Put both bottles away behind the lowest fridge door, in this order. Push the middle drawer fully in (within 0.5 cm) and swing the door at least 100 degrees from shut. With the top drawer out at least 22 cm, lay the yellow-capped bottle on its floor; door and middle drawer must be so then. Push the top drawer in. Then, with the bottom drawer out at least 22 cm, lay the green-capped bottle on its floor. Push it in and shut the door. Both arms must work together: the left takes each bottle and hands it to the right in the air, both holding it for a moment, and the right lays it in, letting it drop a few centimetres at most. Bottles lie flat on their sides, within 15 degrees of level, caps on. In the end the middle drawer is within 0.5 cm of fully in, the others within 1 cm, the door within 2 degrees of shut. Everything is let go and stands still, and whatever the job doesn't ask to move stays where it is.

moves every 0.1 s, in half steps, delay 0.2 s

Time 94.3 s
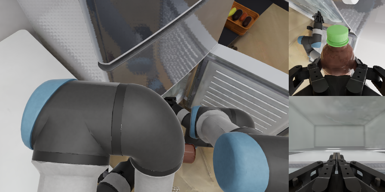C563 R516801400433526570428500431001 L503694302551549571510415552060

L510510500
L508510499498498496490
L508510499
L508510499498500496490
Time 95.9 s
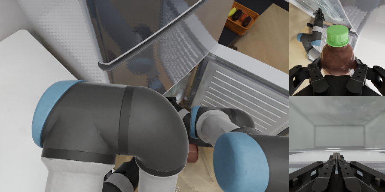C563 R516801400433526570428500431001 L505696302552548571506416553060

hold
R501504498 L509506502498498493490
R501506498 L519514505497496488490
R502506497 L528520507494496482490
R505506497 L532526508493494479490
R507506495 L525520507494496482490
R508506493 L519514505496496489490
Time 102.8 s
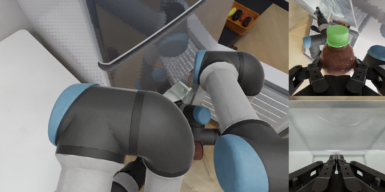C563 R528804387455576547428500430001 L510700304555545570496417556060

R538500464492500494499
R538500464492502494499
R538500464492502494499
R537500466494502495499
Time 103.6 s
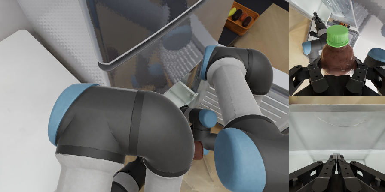C563 R535804380458580543428500430001 L510700304555545570496417556060

R540500463492500494499
R540500463492502494499
R540500463494502495499
R537500466494502495499
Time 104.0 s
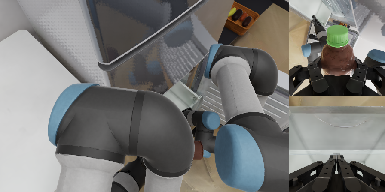C563 R540804375460582541428500430001 L510700304555545570496417556060

R537498466495500493499
R537500466495500493499
R538500464495500493499
R538500464495500493499
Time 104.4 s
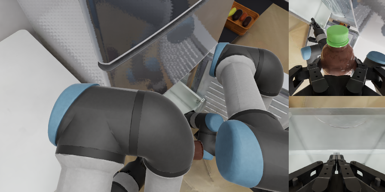C563 R543804371462584539428500431001 L510700304555545570496417556060

R538500461494500495499
R538500461494500495499
R538500461494502495499
R537500463494502495499
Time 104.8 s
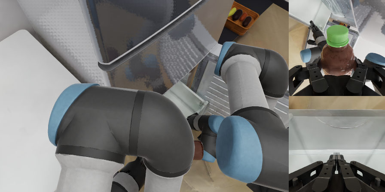C563 R548805367464586537428500430001 L510700304555545570496417556060

R534500463494502495499
R533500465495500493499
R525500474497500495499
R518500481
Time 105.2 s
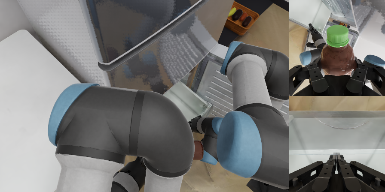C563 R552805363466587535428500431001 L510700304555545570496417556060

R519470476497500498499
R524440470496500499499
R515396458486492504514
R506360451477484507509
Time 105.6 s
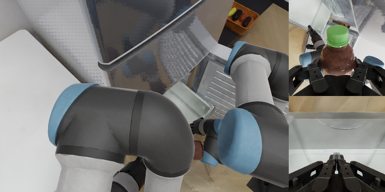C563 R554804360467588534428500430001 L510700304555545570496417556060

R492334445466478511519
R491364457471480511519
R483356454467478512508
R480348451464476513520
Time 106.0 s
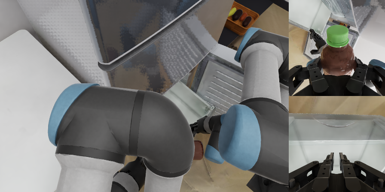C563 R555788354463590522433490426011 L510700304555545570496417556060

R475334447459472513512
R479364455467478510521
R476356453466476511520
R474350449463474512511
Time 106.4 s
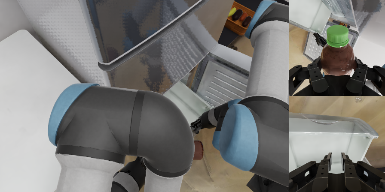C563 R553773349457590507440478423025 L510700304555545570496417556060

R472334445459472513520
R478366454467476512511
R476356450464474513511
R475350447463474512521
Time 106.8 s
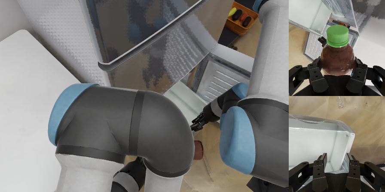C563 R550756344453588489450463422041 L510700304555545570496417556060

R472334442459472513511
R478364454467476510521
R476356450464476513520
R474348449464474513511
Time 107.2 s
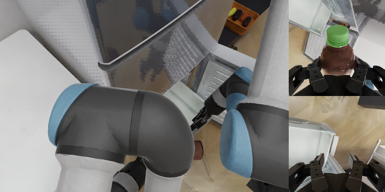C563 R547739338451582471460449424057 L510700304555545570496417556060

R470336438460472515519
R474368449469478511509
R470362441466476511508
R460364428466476511512
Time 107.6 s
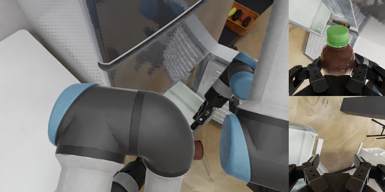C563 R544719331451572451472434430072 L510700304555545570496417556060

R448358411464474513505
R433358394464474513505
R446392414473480509505
R439398403475482509500
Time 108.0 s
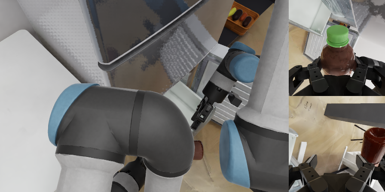C563 R538703323453562437482424438084 L510700304555545570496417556060

R455428428482488506500
R467450448489492504500
R481470470493496502500
R491484483
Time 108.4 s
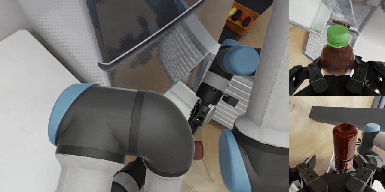C563 R532692313456554428489417445085 L510700304555545570496417556060

R495492491
R497496495
R498498496
hold
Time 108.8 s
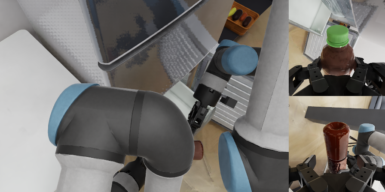C563 R531690311457553427489416446085 L510700304555545570496417556060

hold
hold
hold
hold
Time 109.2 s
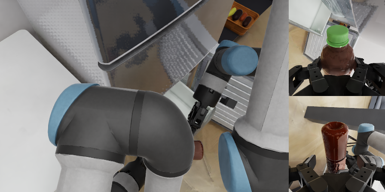C563 R531690310457553427490416446085 L510700304555545570496417556060

R497508495
R491514485500498500500
R487520477
R485522470
R484524469499498502500
R485522468
R485520470
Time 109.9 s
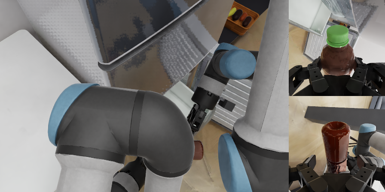C563 R529692308457553427490417446085 L510700304555545570496417556060

R488518473
R489518476499498502500
R490516477
R490514480
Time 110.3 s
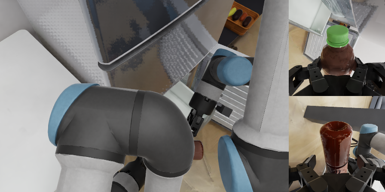C563 R528695305457553427491417446085 L510700304555545570496417556060

R491512483
R491512483
R492510484
R492510484
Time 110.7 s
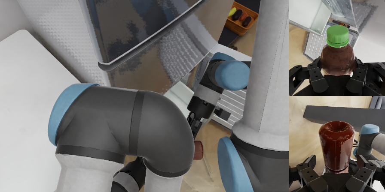C563 R527696303457552426491417446085 L510700304555545570496417556060

R494508485
R494508488
R494506488
R495506491
